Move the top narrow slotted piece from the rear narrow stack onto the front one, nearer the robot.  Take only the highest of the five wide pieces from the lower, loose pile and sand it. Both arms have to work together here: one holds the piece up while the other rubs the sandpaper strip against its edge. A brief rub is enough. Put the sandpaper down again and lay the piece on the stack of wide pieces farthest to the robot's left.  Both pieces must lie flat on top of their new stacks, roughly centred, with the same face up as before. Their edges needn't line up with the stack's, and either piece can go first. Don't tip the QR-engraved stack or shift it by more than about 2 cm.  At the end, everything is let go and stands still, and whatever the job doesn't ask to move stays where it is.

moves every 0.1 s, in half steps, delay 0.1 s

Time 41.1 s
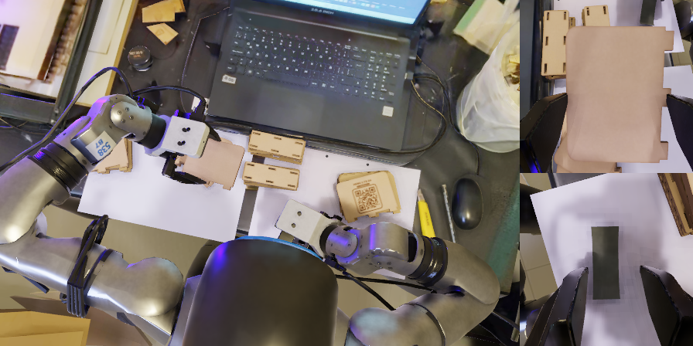C580 R519684260457588519546503589037e576643238 L485665286569569479472499404071e430620259

R493500504500496500500
R495500505
R498498507
R498498507e501490510
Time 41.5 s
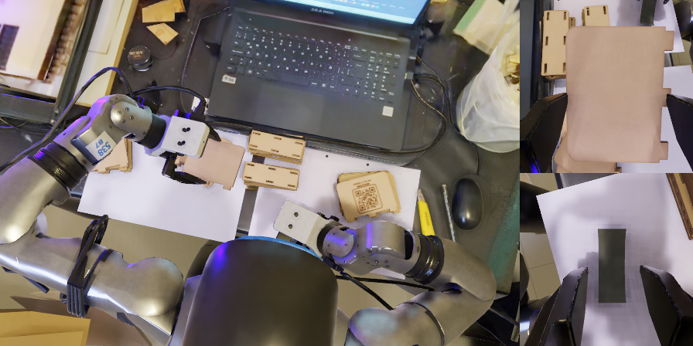C580 R518685259457589517545505589037e575643239 L485665286569569479472499404071e430620259

R500498506e501490510
R500498508
R498498509
R498496507
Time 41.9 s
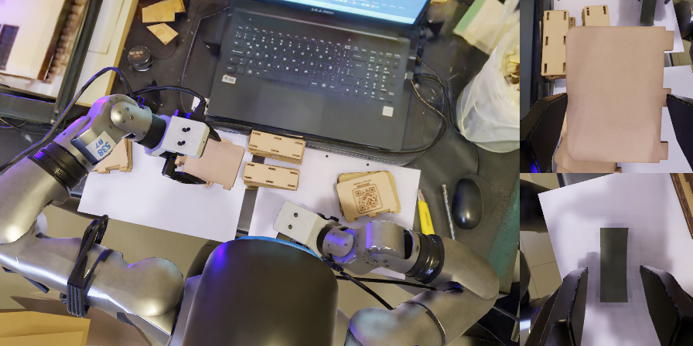C580 R518685259457589516544505590037e576643240 L485665286569569479472499404071e430620259

R498496507
R498496509
R498496509
R498496509
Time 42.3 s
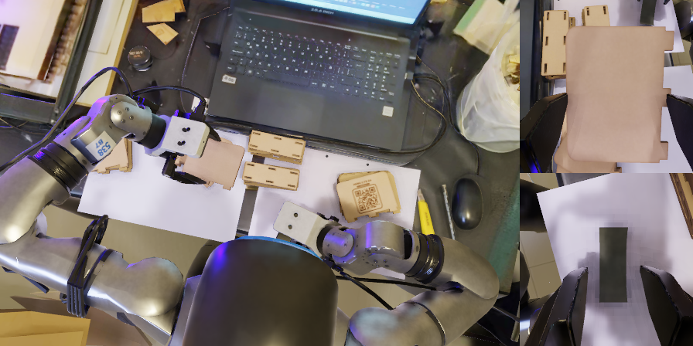C580 R518685259457589517544505589037e576643240 L485665286569569479472499404071e430620259

R498496509
R498496509
R498496509
R498496509
R498496509
R498496509
R498496509
R498496509
R498496509
R498496507
R499498504
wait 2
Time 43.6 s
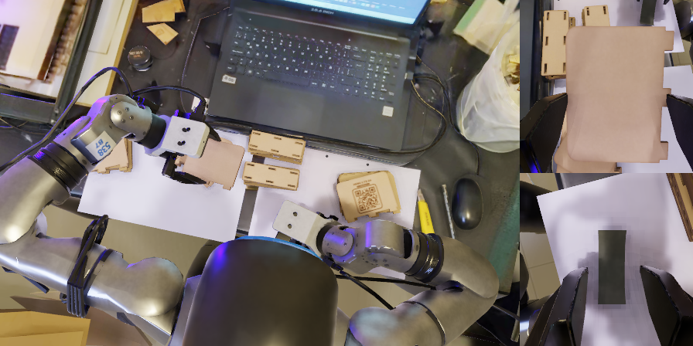C580 R517685259457589517544504590037e575643240 L485665286569569479472499404071e430620259

hold
R500504502
R502510500
R501512496500502500500
R501512496
R501508496
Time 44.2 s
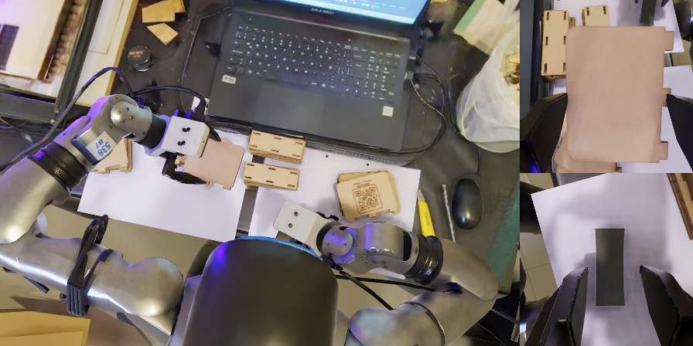C580 R518686259457589518545504589037e575643239 L485665286569569479472499404071e430620259

R499510496
R499510496
R499512496
R500512498
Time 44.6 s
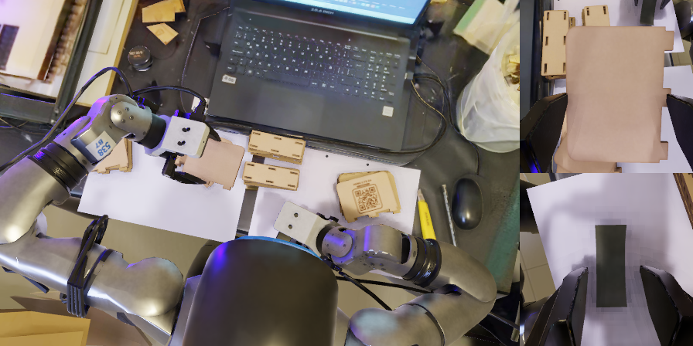C580 R518688259458589518546504589037e575644238 L485665286569569479472499404071e430620259

R500512498
R500512498
R500512498
R499512496
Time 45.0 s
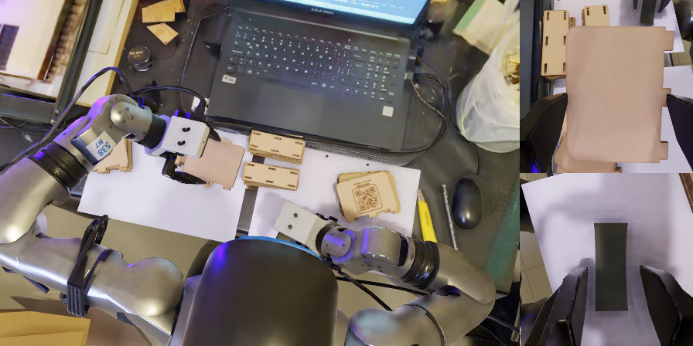C580 R518690259457589518545503589037e575645237 L485665286569569479472499404071e430620259

R499512496
R499512496e500496502
R501512496e501496504
R504512491
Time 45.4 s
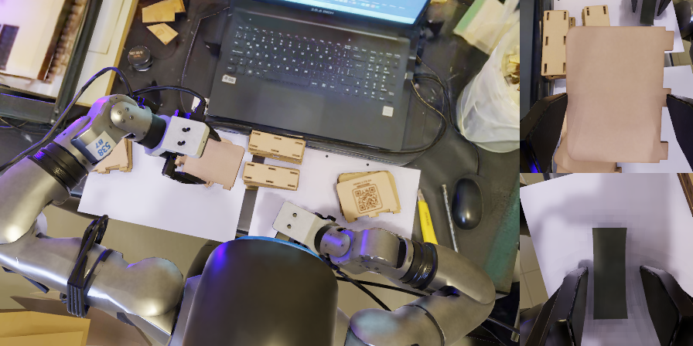C580 R517690260456588520545503589037e575645237 L485665286569569479472499404071e430620259

R504510491
R506510490
R506510490497500495500
R506510490497500495500
R506510490495500495500
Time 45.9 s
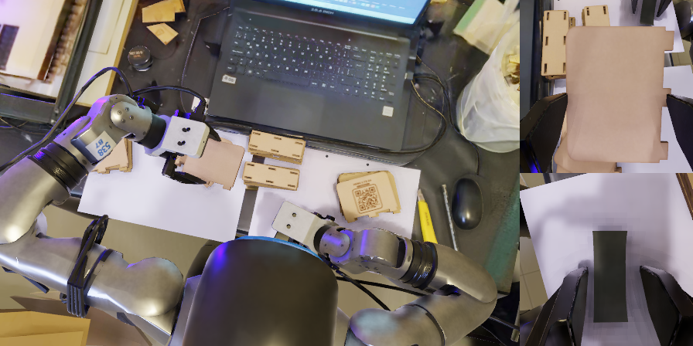C580 R517690260455587520545502589037e576645237 L485665286569569479472499404071e430620259

R506510490495500495500
R506510490495500497500
R506510490
R508510490
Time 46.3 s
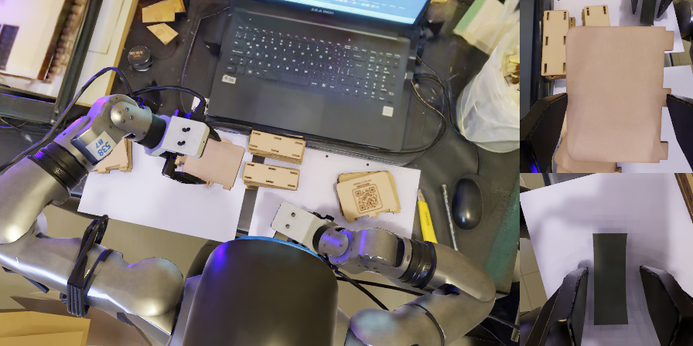C580 R516690260455587521545502589037e575645237 L485665286569569479472499404071e430620259

R510510489495500495500
R510510489495500495500
R510510489495500495500
R508510490495500495500
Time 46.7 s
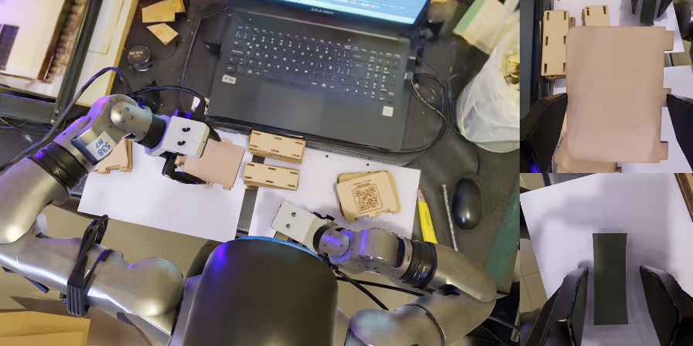C580 R516690260455587520546503589037e575645237 L485665286569569479472499404071e430620259

R508510490495500495472
R508510490495500495472
R508510490495500495483
R508510490495498495488
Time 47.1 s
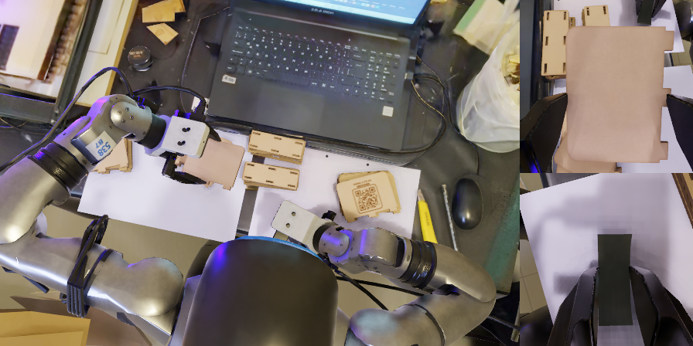C580 R516690261455587521546502589022e575645237 L485665286569569479472499404071e430620259

R508510490495498495488
R508510490495498495488
R508502490495498495490
R507496488495498495490
R508490490497500495490
R506486492
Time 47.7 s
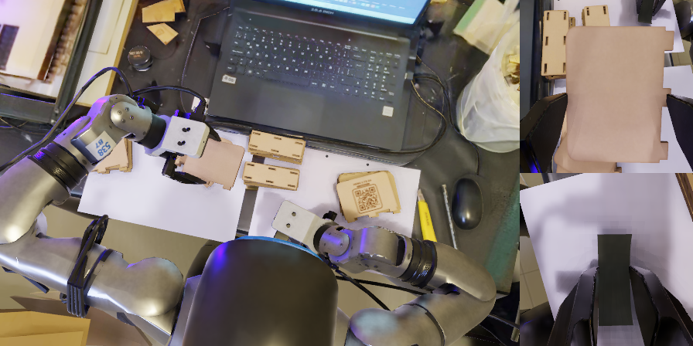C580 R517690260457588519546503589022e576644238 L485665286569569479472499404071e430620259

R501476498501498504490
R501470504502496508490 L502500500500500498490
R500466506503496512490 L504500499
R496474507502498510490 L504498499
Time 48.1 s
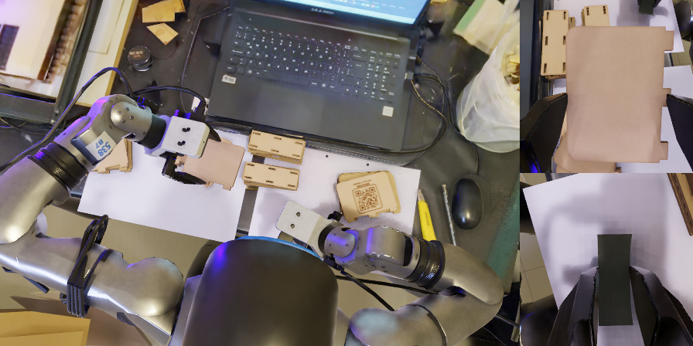C580 R519688260457588519546503589022e577642237 L485665286569569479472499404071e430620259

R498474509505498511490 L506498499499500496490
R499472513506496515490 L508498498
R501468518510496516490 L512500497499500494490
R499466521511496518490 L511500495
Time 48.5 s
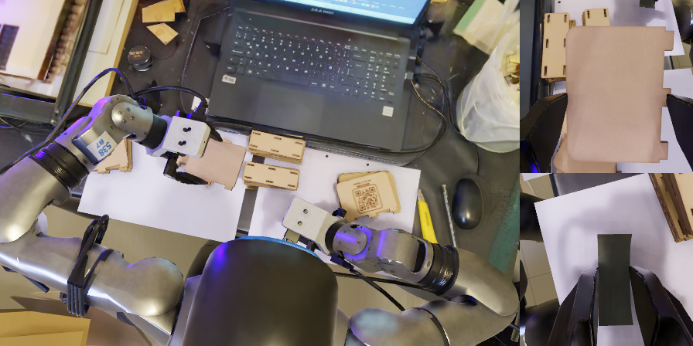C580 R519682261450584520544505590022e579638235 L486665286570568479472499404071e430620259

R498474515508496515490 L509500496
R498474517508498516490 L511498495499500494490
R496470517509496518490 L515500494498500492490
R501468522511498520490 L519500493498500492490
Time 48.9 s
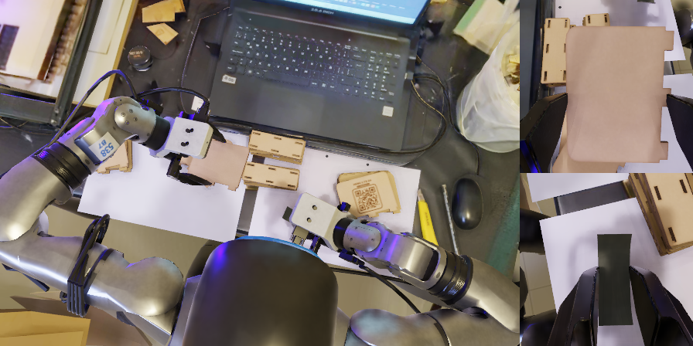C580 R519678263442578522542506591022e581635230 L487665285572567479473498404071e430620260

R500468523511498520490 L519498493498502492490
R498468523512496524490 L525498492498502490490
R496468524515496527490 L530500488497500486490
R497472521515496525490 L528498489497500488490
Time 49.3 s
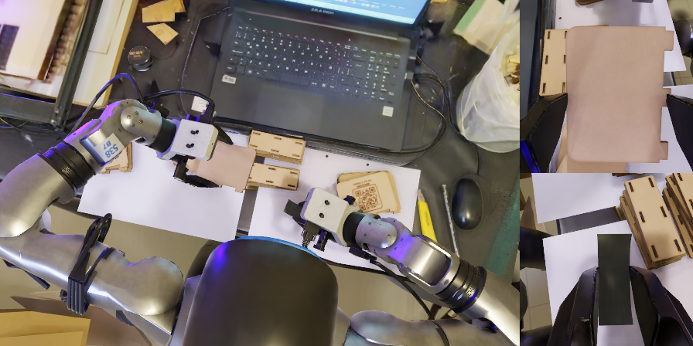C580 R518673266432569524540507591022e583632226 L491665284575563477472498404071e431621261

R495474522515496525490 L526498489497500488490
R495476522514496523490 L527498491497502488490
R495478520514496523490 L529500491497502488490
R497482513510498516490 L519498493498502492490
